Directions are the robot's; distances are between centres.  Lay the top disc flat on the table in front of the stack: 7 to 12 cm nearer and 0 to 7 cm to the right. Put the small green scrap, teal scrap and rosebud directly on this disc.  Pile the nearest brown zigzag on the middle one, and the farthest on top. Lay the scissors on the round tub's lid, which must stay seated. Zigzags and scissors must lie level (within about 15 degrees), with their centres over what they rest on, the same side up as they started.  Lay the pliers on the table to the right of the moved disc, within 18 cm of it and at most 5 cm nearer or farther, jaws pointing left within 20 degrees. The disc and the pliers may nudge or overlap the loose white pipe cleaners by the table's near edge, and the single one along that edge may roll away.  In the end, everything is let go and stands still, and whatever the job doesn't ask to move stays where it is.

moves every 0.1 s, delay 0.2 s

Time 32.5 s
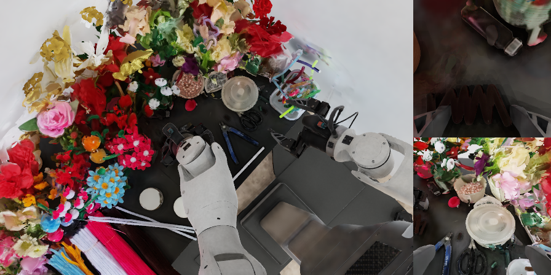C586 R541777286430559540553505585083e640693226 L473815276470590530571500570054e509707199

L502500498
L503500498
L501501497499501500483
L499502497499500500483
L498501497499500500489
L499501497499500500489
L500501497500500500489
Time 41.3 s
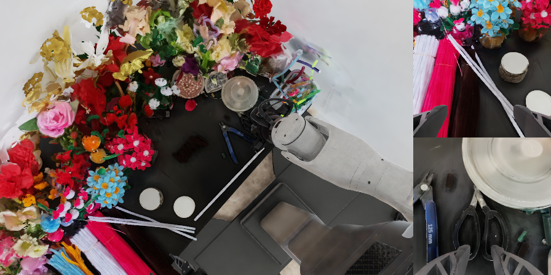C586 R531811285469592523559500581022e609712237 L470777195451571551572500569061e504672111

R497504502
R497504502
R497504501
R498505500
R498503500
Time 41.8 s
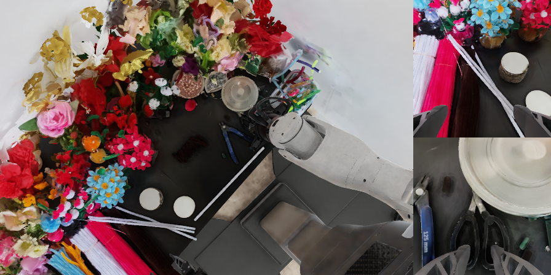C586 R530813286469592523559500581022e607713238 L470777195451571551572500569061e504672111

R498503500
R498503500
R499503499
R498502499
R498501499
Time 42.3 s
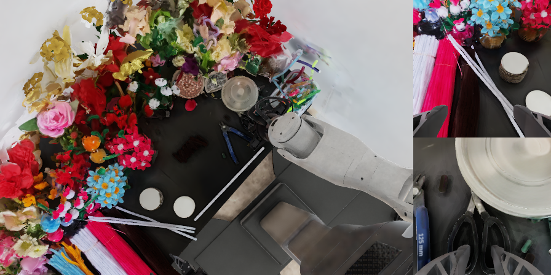C586 R530815287469592523559500580022e606713239 L470777195451571551572500569061e504672111

R498501499
R499502499
R499502499
R498502499
R498502499
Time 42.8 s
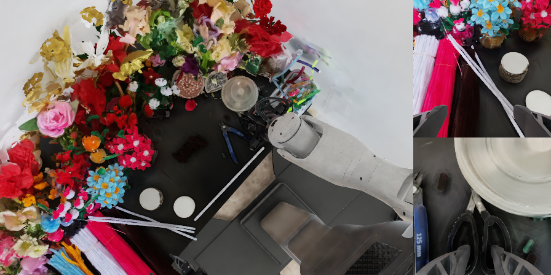C586 R530816287469592523559500580022e605713239 L470777195451571551572500569061e504672111

R499502498
R501503497
R500500500
hold
hold
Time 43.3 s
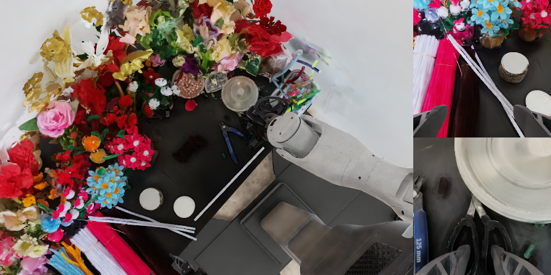C586 R529816287468592523560500580022e605713239 L470777195451571551572500569061e504672111

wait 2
R501500499
R502500498
R502500498501500500479
R502500498501500500479
R500500499500500500490
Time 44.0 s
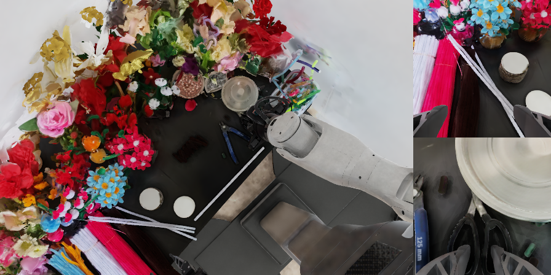C586 R530816287469592523559500580011e605713239 L470777195451571551572500569061e504672111

R500500499500500500490
R499500499500500500490
R499495496
R498491493
R497488489
R497488488
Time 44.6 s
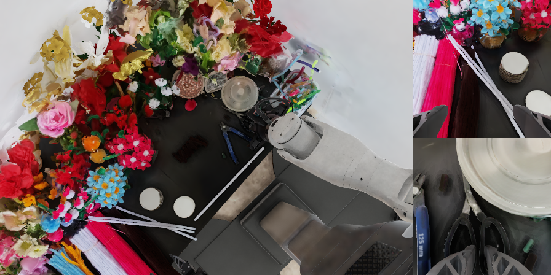C586 R530814286469592523560500580011e606713238 L470777195451571551572500569061e504672111

R498484490
R499481492
R498472496
R499465498
R498476500
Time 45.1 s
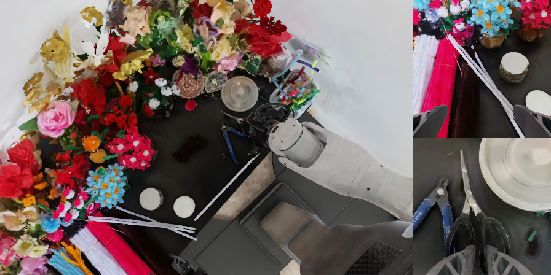C586 R529807282469592523560500580011e609712234 L470777195451571551572500569061e504672111

R499492500
hold
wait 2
R499500510
R498500522500499500490
R497499532
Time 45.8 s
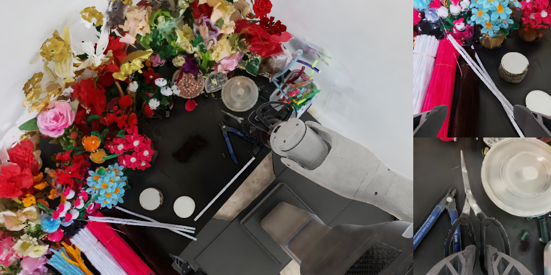C586 R529800282469592523559500580011e611711232 L470777195451571551572500569061e504672111

R497498531501499500490
R497499525
R498499521500499501490
R498499516
R499502513
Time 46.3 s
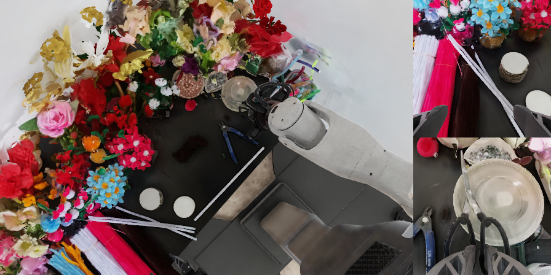C586 R527800294468592522558500582011e609713240 L470777195451571551572500569061e504672111

R499504510
R499504509500499500490
R499503508
R498502507
R498502505
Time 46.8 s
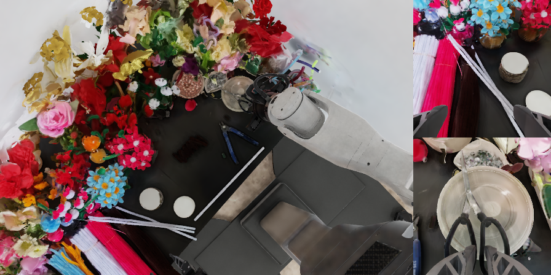C586 R527801298468592522557500582011e608713244 L470777195451571551572500569061e504672111

R498503504
R499504502
R499503501
R499501501500500500514
R498499502501500501511
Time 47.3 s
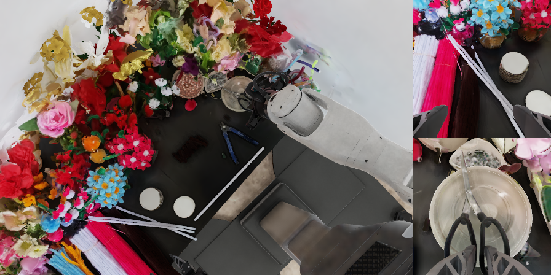C586 R527803299468592522557500582011e607713246 L470777195451571551572500569061e504672111

R498499502501500501509
R500500501
hold
hold
hold
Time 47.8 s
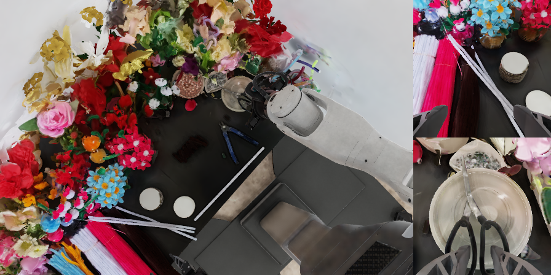C586 R527803300467592523557500582021e607713245 L470777195451571551572500569061e504672111

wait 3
R502490499499501499492
R503481498499501499492
R506485496498508499495
R511495493497515498500
R513501489495519497500
R515502489495519496500
R513508490495516496500
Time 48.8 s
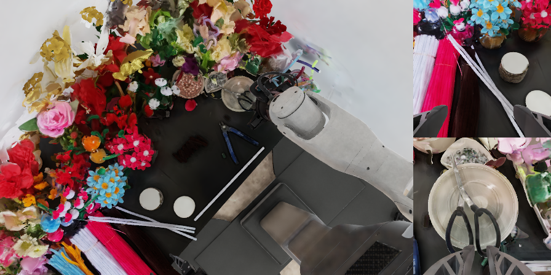C586 R531798297476594524570500571014e605713238 L470777195451571551572500569061e504672111

R511512492495513497500
R507511496496509498500
R501509499497504499500
R498509501
R498508501e501502510
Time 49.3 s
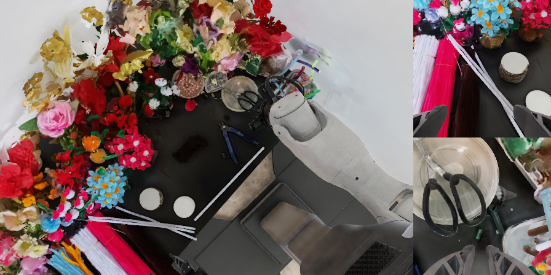C586 R536803294486597521582500557014e597712230 L470777195451571551572500569061e504672111

R499506501499501499500e502502510
R499505502
R496504501
R498505501499500500500
R498505501
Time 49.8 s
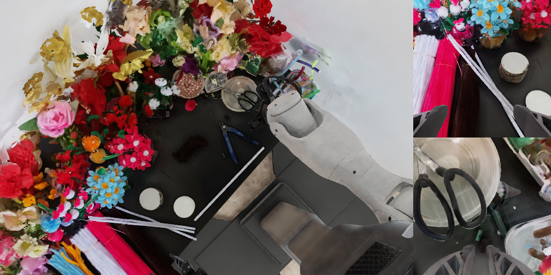C586 R536807294487597520583499556014e597713233 L470777195451571551572500569061e504672111

R498503501
R499501501
R498500501
R498500501
R498499501
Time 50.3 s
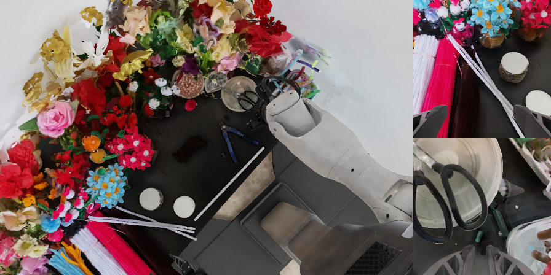C586 R536808294487597520583500556014e596713234 L470777195451571551572500569061e504672111

R498499501
hold
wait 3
R499502501498499499500
R499504502497499498500
R499504504497499498500
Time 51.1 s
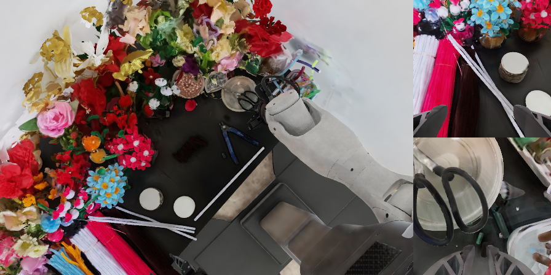C586 R536808294487597518583500556014e596713235 L470777195451571551572500569061e504672111

R500504502498499498500
R500504502498499498500
R500505502497499498500
R499505503497499498500
R500505503498499498500
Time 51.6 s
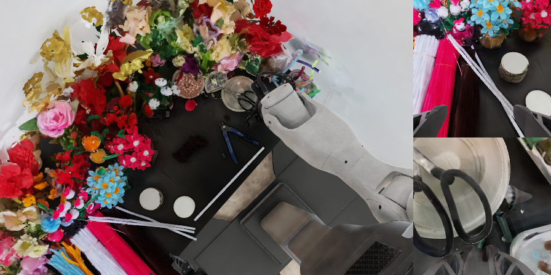C586 R535810295490599513582501558014e593714239 L470777195451571551572500569061e504672111

R500505502497499498500e500501514
R500505501497499498500e500501515
R501505502498498497500
R500504499498499498500
R500504501
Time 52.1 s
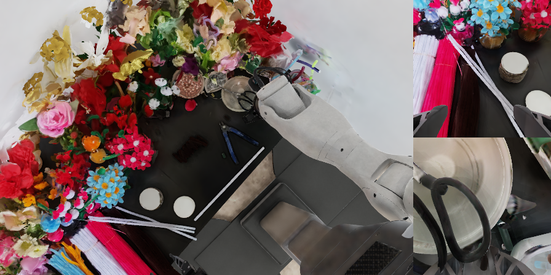C586 R535813296493599508581501559014e591715245 L470777195451571551572500569061e504672111

R501505500
R501506500
R501504500
R500503501e504500508
R500504501e505500509
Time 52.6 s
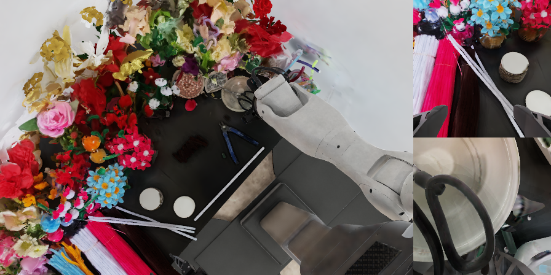C586 R535815296494600507581501559014e590715246 L470777195451571551572500569061e504672111

R502503501
R501502499
hold
hold
hold
